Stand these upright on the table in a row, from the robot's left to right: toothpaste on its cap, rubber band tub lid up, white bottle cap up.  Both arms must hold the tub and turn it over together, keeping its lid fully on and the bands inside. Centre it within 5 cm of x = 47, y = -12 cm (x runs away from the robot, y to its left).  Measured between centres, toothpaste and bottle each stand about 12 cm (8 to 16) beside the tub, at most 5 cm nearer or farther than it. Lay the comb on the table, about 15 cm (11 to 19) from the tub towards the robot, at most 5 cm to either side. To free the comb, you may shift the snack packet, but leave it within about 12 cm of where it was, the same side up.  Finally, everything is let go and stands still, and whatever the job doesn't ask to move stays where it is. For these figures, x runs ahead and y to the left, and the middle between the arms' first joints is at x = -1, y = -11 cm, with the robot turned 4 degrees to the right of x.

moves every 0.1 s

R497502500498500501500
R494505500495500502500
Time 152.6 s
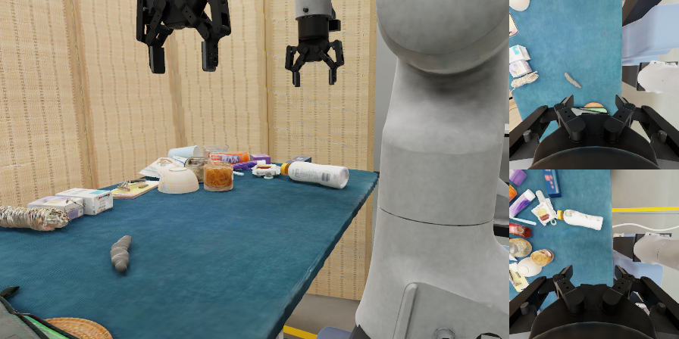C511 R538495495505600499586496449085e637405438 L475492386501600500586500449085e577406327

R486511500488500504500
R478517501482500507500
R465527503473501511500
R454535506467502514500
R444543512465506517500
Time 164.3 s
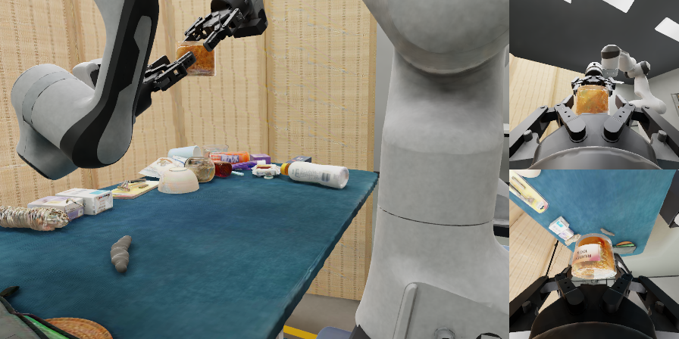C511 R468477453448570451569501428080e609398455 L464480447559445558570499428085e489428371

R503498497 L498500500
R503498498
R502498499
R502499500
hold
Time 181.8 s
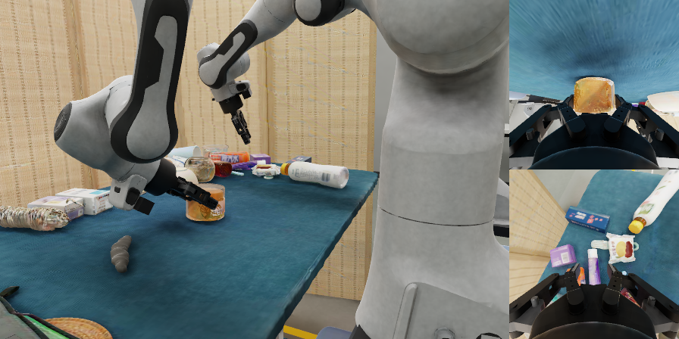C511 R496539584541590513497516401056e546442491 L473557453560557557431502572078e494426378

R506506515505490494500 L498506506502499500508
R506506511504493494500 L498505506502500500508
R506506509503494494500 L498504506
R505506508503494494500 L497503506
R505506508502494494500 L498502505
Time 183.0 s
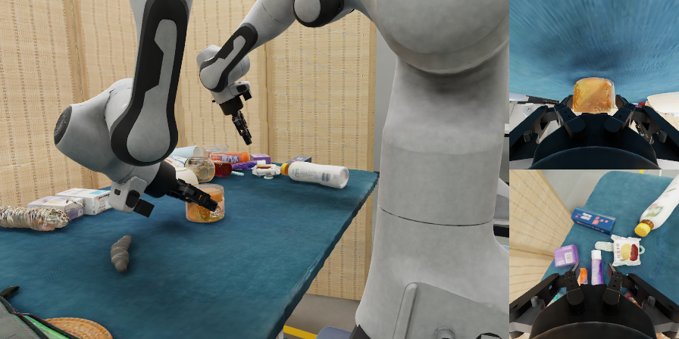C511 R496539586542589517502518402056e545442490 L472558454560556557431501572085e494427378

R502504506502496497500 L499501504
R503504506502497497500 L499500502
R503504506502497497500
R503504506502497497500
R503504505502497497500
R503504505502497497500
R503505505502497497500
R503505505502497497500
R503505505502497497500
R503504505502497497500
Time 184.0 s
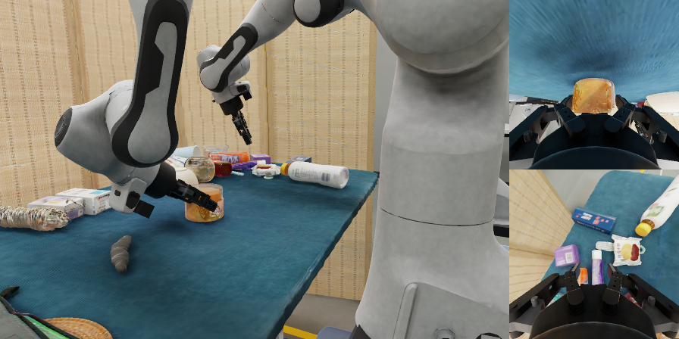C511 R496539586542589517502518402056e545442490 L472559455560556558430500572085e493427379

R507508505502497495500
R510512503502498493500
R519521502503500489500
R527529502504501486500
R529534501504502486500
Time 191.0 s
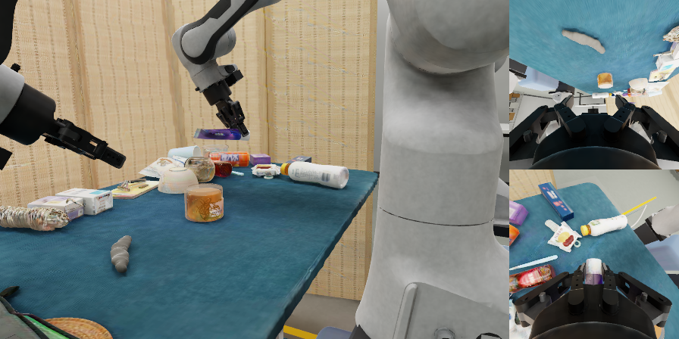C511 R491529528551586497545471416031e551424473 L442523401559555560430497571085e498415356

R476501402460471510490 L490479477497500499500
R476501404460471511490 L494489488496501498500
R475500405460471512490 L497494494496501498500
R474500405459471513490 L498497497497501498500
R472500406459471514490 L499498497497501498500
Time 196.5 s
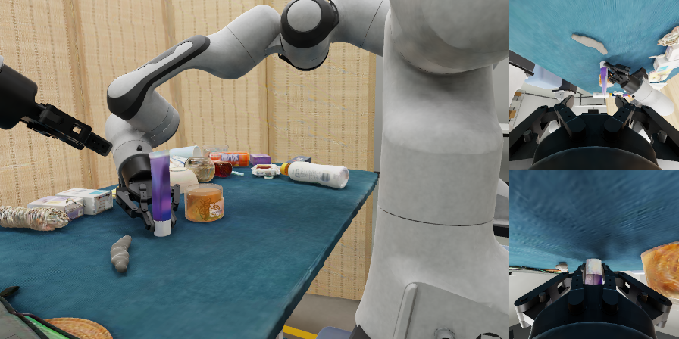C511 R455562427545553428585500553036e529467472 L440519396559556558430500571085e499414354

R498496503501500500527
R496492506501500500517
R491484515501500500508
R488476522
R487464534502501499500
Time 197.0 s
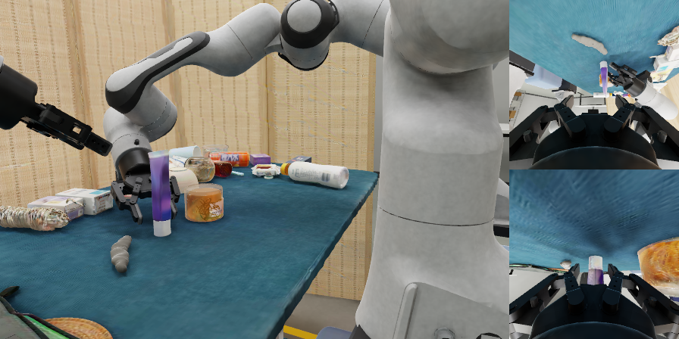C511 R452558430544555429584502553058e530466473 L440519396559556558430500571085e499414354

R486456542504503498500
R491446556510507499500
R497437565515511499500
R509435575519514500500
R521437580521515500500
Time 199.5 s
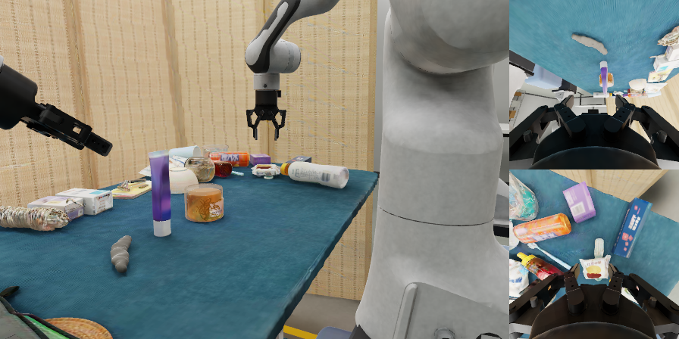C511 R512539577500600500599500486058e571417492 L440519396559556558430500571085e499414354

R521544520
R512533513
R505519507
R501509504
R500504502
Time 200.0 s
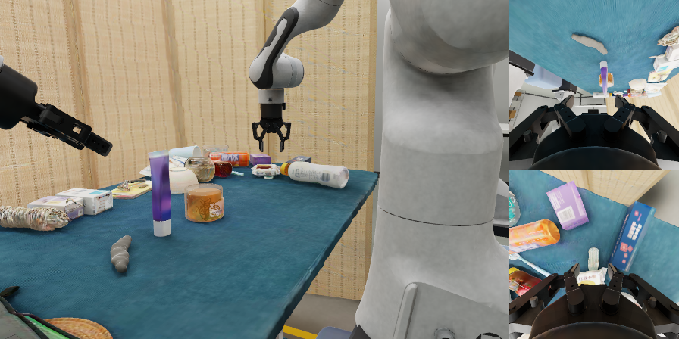C511 R516548581502600501599499486058e569421496 L440519396559556558430500571085e499414354

R501504500
R502504499
R503505499
R503505498
R503505498
R503505498
R503505498
R503505498
R503505498
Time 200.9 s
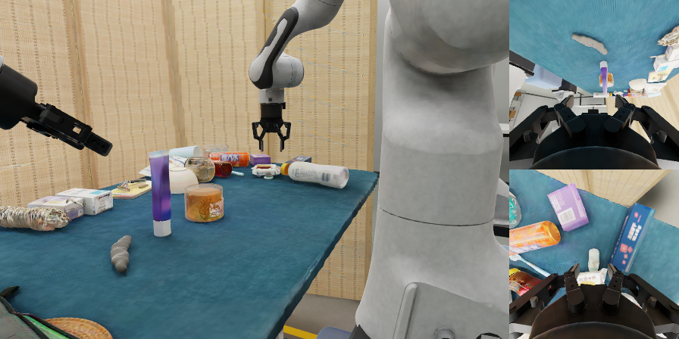C511 R516548582501600501599499486058e569421497 L440519396559556558430500571085e499414354

R501505498
R500503497
R499501498
R498500498
R498500498
R498500498
R499500498
R499500498
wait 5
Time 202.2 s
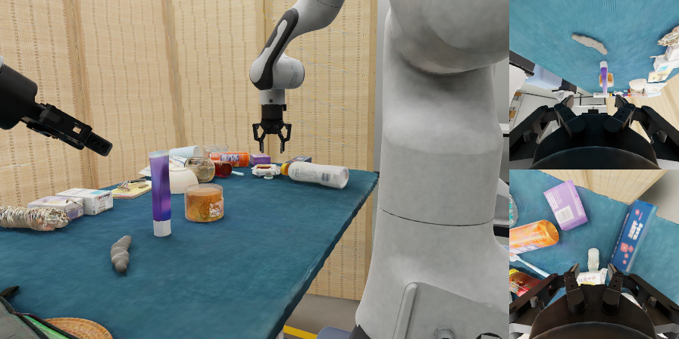C511 R516549581501600500599499485058e569422497 L440519396559556558430500571085e499414354

hold
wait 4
R500503500
R500509500
R499518500500501500500
R499525501
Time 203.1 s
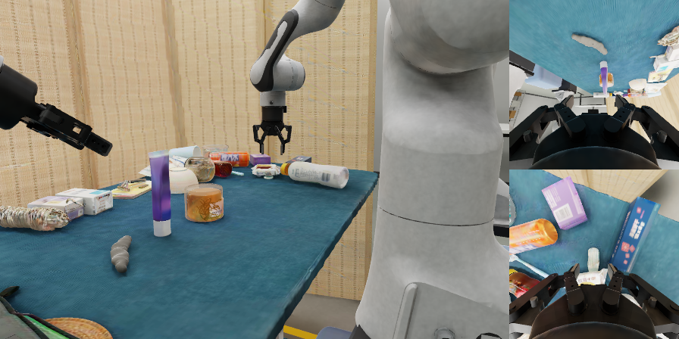C511 R517551581500600500599500485058e569422498 L440519396559556558430500571085e499414354

R499528501
R499527502
R498523502
R498518503
R497514504
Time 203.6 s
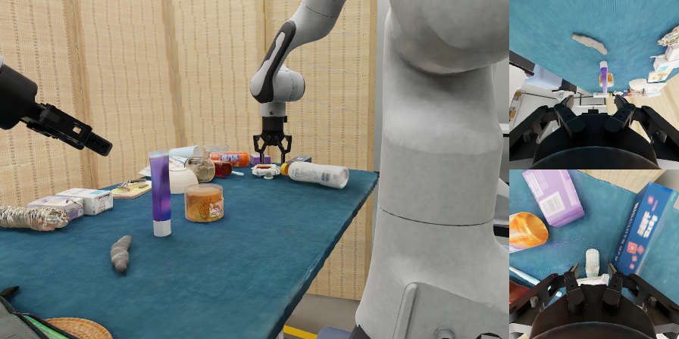C511 R517559580500600500599500484058e567426500 L440519396559556558430500571085e499414354

R497510504
R498510504
R498512504
R498514504
R498513504
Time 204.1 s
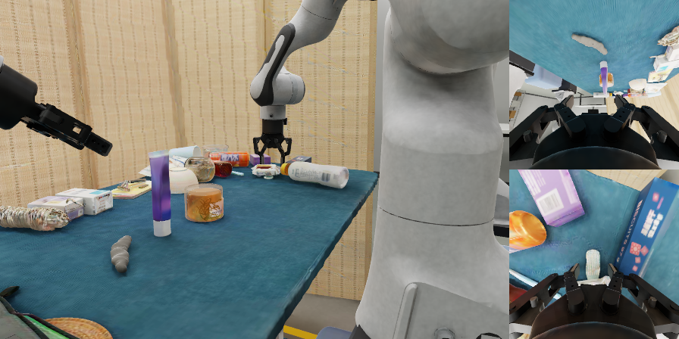C511 R517561580500600500599500484058e566427501 L440519396559556558430500571085e499414354

R498511504
R499509504
R499508504
R499508504
R499507503
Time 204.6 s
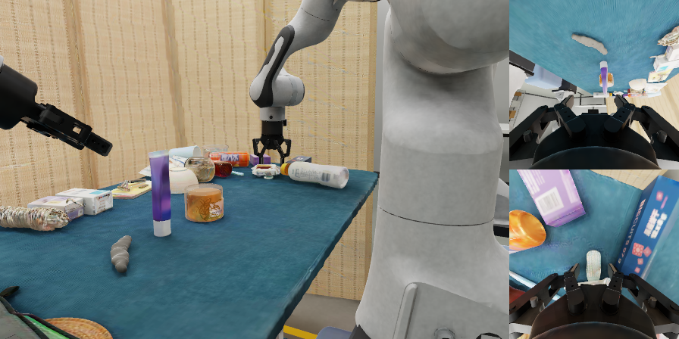C511 R516563580500600500599500484058e566428501 L440519396559556558430500571085e499414354

R500506503
R500505502
R500505502
R500505502
R500505502
R500505502
R500504502
R500504502
R501503502
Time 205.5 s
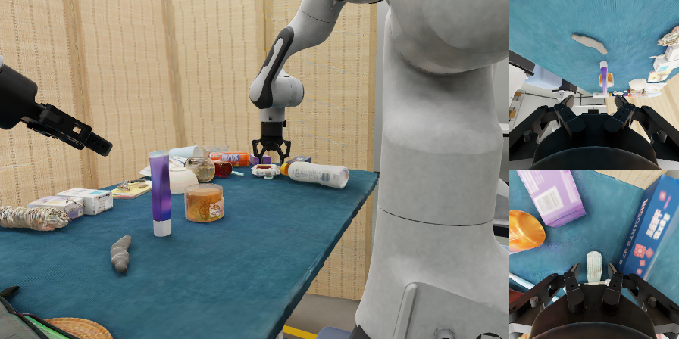C511 R516563581500600500599500484058e565429502 L440519396559556558430500571085e499414354

R501502501
R501502501
hold
hold
R501501501499501500460
R501501501499501500460
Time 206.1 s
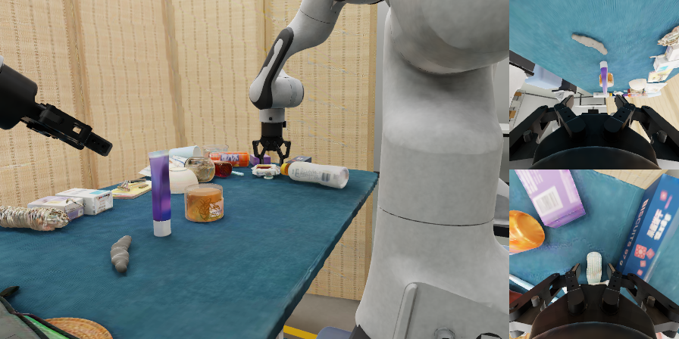C511 R516564581500600500599500484050e565429502 L440519396559556558430500571085e499414354

R501500500499501500463
R499499500500500500473
R497495499500500500483
R496496498500500500487
R496496498500500500487
R496496498500500500487
R496496498
R496496498
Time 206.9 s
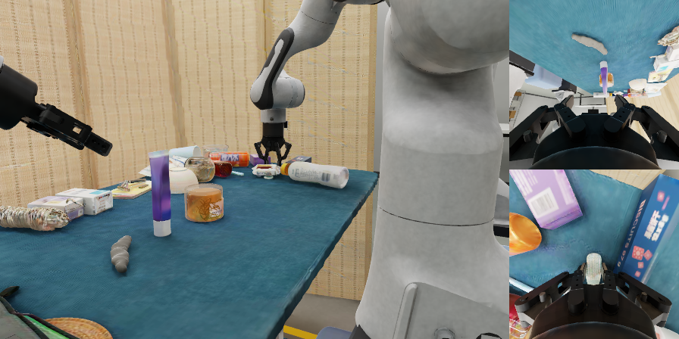C511 R517564581500600500599500483031e565429503 L440519397559556558430500571085e499414354

R496496498
R497496499
R499492501503500499490
R500488502505500499490
R502481507510500498490
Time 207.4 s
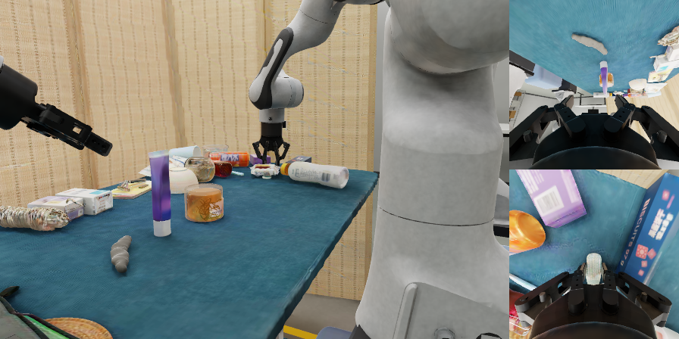C511 R515564581499600501599501484031e565429502 L440519397559556558430500571085e499414354

R505474512515501497490
R509469516520501496490
R511466518523502495490
R512465515525502495490
R511466512525502495490
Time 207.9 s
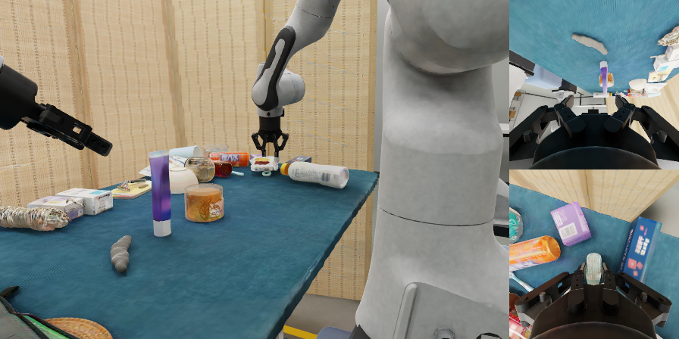C511 R516555590504597525599500485031e561426495 L440519397559556558430500571085e499414354

R510467508525502496490
R509468506525501496490
R510470511522501497490
R511473517520501498490
R511481521514501499490
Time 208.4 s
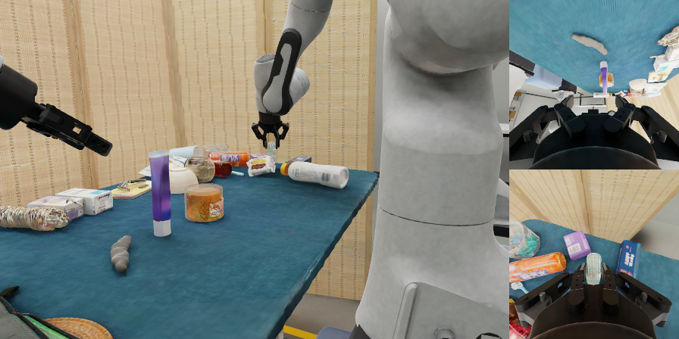C511 R517544595508586550599500485031e555425483 L440519396559556558430500571085e499414354

R511488522509501499490
R509494516505501500490
R505496511504501500490
R502497508504501500490
R502497507503501500490
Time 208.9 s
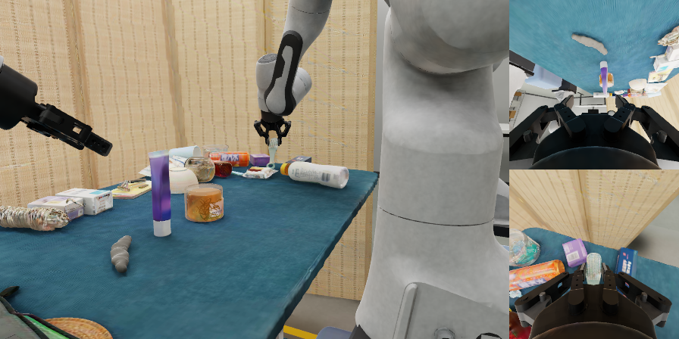C511 R519543598509584553599500484031e554425483 L440519396559556558430500571085e499414354

R502497506503501500490
R502497506503501500490
R503497506503501500490
R503498506503501500490
R503498506503501500490
R503498506503501500490
R503497506503501500490
R502497506503501500490
R502497505
R501498503
R501498503
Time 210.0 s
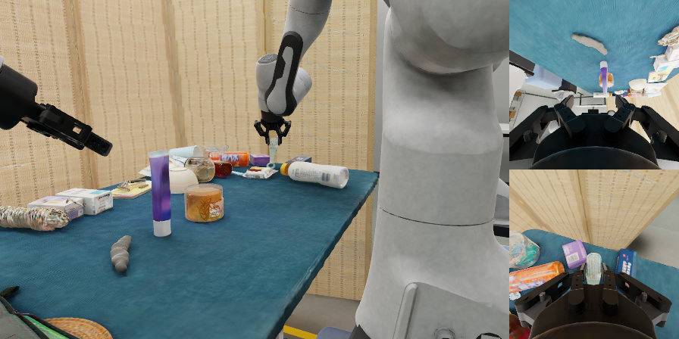C511 R519543599509584554599500484031e553426483 L440519396559556558430500571085e499414354

R501498503
R501498503
R501498503
R501498503
R501499502
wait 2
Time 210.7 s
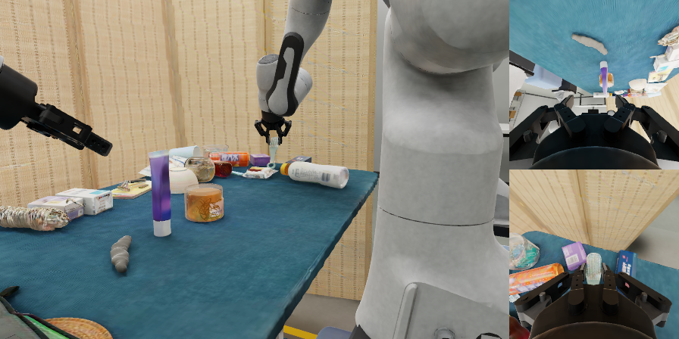C511 R519542600509583555599500483031e553426483 L440519396559556558430500571085e499414354

hold
hold
hold
hold
hold
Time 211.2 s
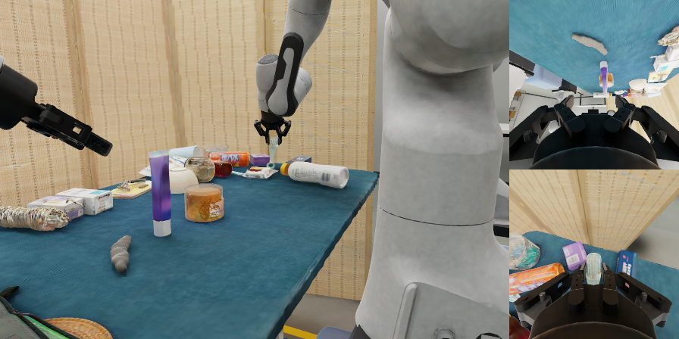C511 R519542599509583555599500483031e554426483 L440519396559556558430500571085e499414354

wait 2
R501497499498500500490
R501494498495500501490
R502484495489500502490
R503474492482500503490
R503460481473500505490
R502448471467499507490
R498454446471499507490
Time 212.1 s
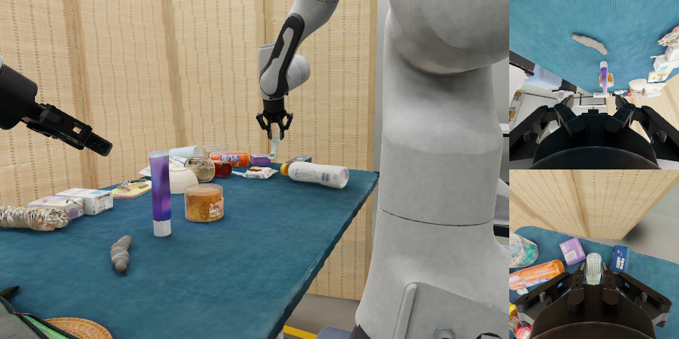C511 R521536597509593536598499479031e564419487 L440519396559556558430500571085e499414354

R495465424477500507490
R492484400483501506490
R492499384486502505490
R495504376488504504490
R499503376489504503490
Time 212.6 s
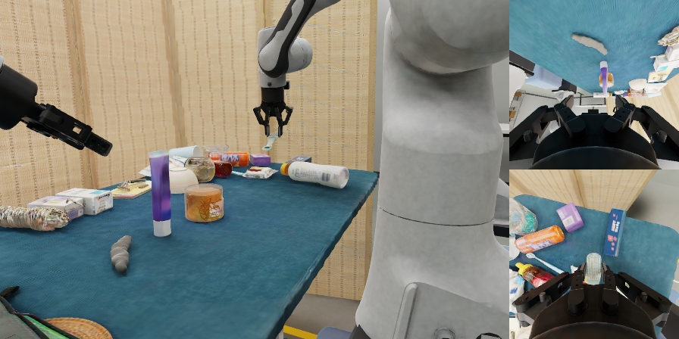C511 R517533567505598520597500475031e576408478 L440519396559556558430500571085e499414354

R502499379491505504490
R504497382492505504490
R504496384493505504490
R504496385493505504490
R503496387493505504490
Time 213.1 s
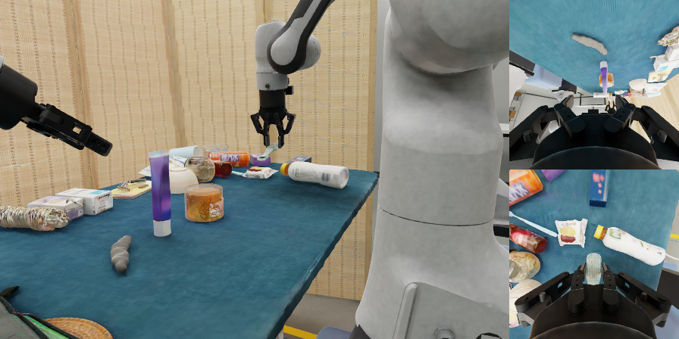C511 R515536527505599511594499467031e587402468 L440519396559556558430500571085e499414354

R503496389494505504490
R503497390494505504490
R503497391494506505490
R502501394494506505490
R501504397494506505490
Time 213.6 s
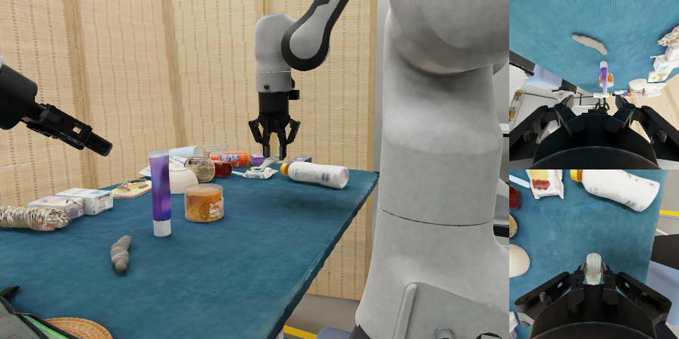C511 R513539488503600505592499460031e595399460 L440519396559556558430500571085e499414354

R501513407494504504490
R500521415495503503490
R499530428496502502490
R498538438497502501490
R496543447
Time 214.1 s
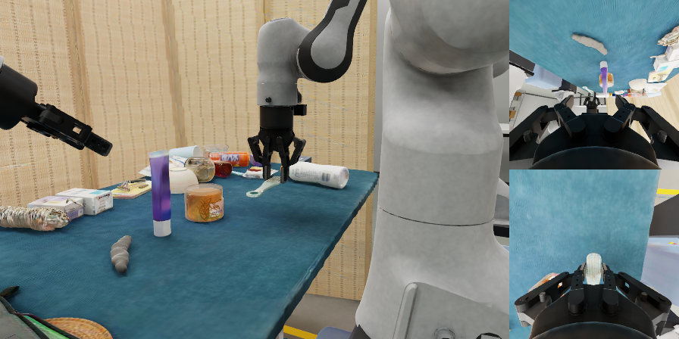C511 R512548460500600501590501457031e589400456 L440519396559556558430500571085e499414354

R495545452
R495540465
R494533476
R494524487
R494517493
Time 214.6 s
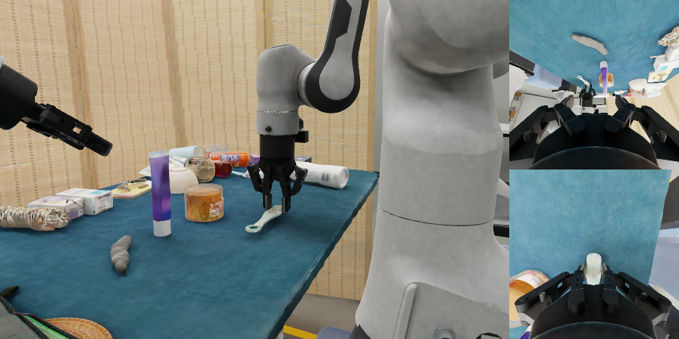C511 R513561451501600500590500456031e575405453 L440519396559556558430500571085e499414354

R494509494
R495503494
R495499495499499501521
R496498495499499501521
R496497495499499501521
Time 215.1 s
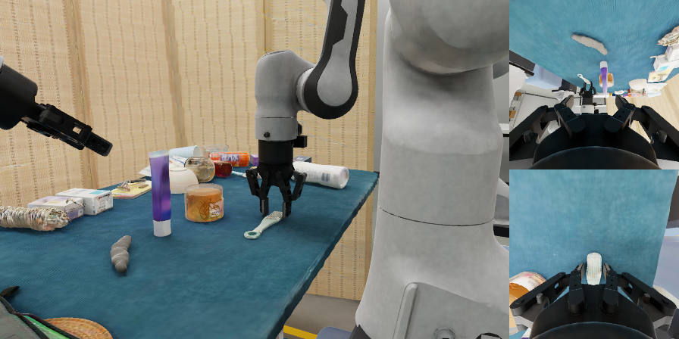C511 R512564450501600500590500456045e572406453 L440519396559556558430500571085e499414354

R497497495499499501512
R497498495
R498498495
R498498495
R498498495
R498498495
R498498495
R498498495
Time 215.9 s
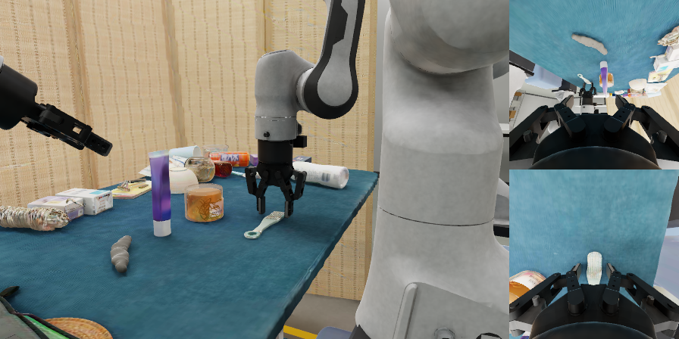C511 R511563450500600500590500456052e572406453 L440519396559556558430500571085e499414354

R499498496
R499498498
hold
hold
R500499502
R500499502
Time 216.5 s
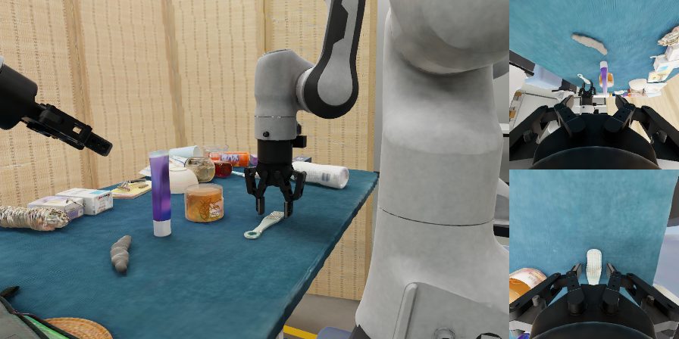C511 R511563449500600500590500456052e572406453 L440519396559556558430500571085e499414354

hold
hold
hold
hold
hold
hold
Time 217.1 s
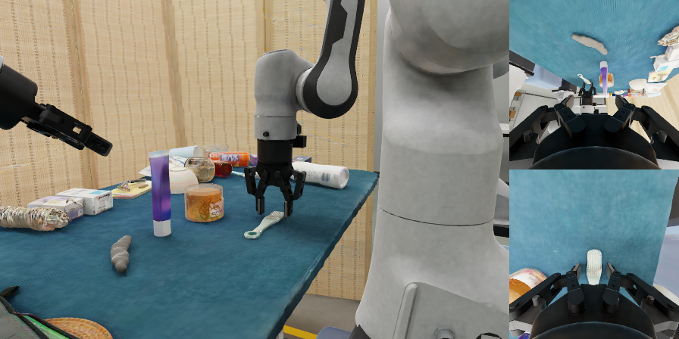C511 R511563449500600500590500456052e572406453 L440519396559556558430500571085e499414354

hold
hold
R501494500
R501488500
R502473502
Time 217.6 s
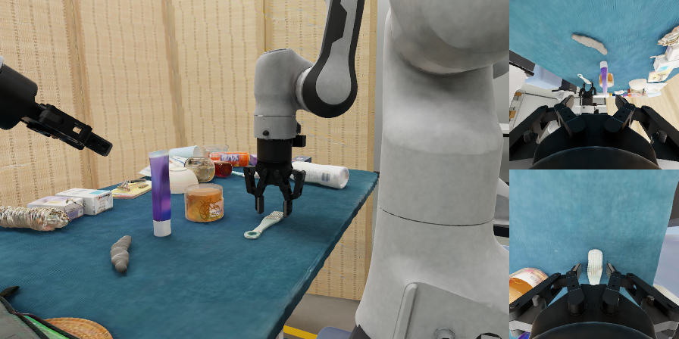C511 R510562449499600499590500457052e574406453 L440519396559556558430500571085e499414354

R504459504
R509442512501504497500
R514429520500508496500
R522438540500521492505
R528452557499532488505
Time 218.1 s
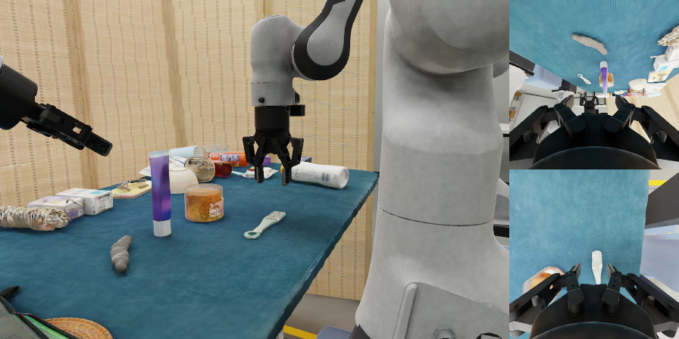C511 R511545456503600499585497448055e590400455 L440519396559556558430500571085e499414354

R534473575500543484508
R535489584500550481505
R534499587501554479509
R532503588502555477506
R529505589503555475508
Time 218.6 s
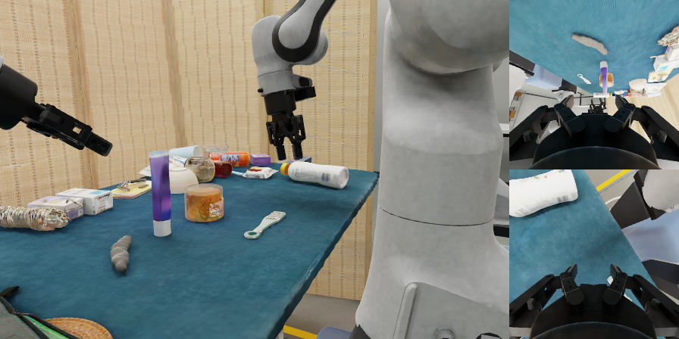C511 R524539487520597489538482409068e594400461 L440519396559556558430500571085e499414354

R527507590504555473505
R526508591506553472517
R526508592506552471513
R525508589506549470512
R524508585506546470500
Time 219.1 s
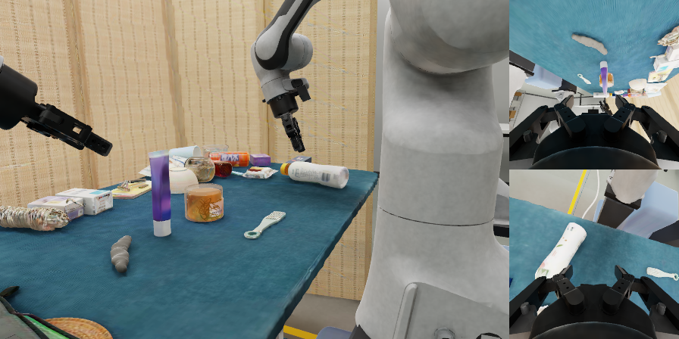C511 R535540518535590473470483406085e581405473 L440519396559556558430500571085e499414354

R519507573506540473500
R515507562505534476500
R510506544504525481500
R506504531503518484500
R504502518502512488500
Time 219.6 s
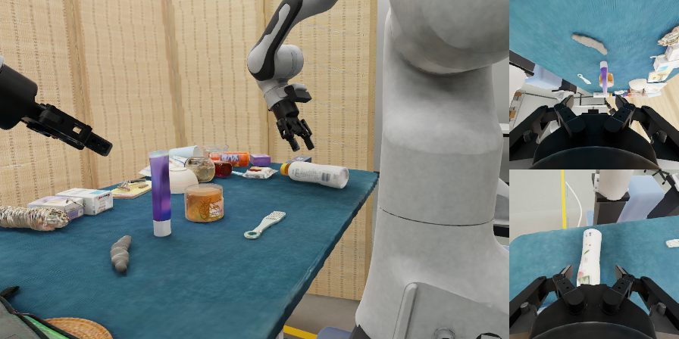C511 R540542537541583462439494421085e570414484 L440519396559556558430500571085e499414354

R502500510502508491500
R503498506502505493500
R504497504502504494500
R505497503502504494500
R505497503502504494500
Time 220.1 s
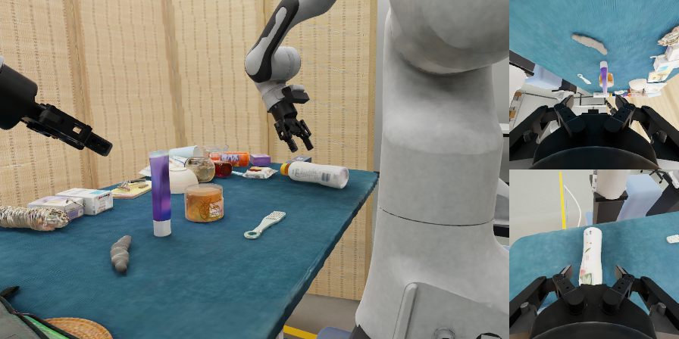C511 R539542538541583462437496423085e568416485 L440519396559556558430500571085e499414354

R505497503502504494500
R505497503502504494500
R505497503501504494500
R505497503501503494500
R505497503501503494500
R505498503502503494500
